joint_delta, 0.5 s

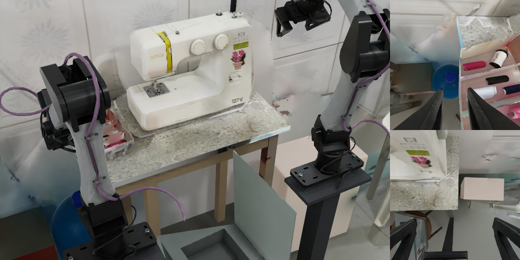R joints -14 74 90 -79 -6 -12, 272 -346 315, 47 0 -89, -1 -100 0, 90. L joints 4 94 38 13 11 1, 400 295 76, 72 -14 -68, -8 -99 12, 29. Camera -711 441 903, 71 -35 -61, -44 -90 0

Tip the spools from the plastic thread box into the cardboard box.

L488545489557496495491
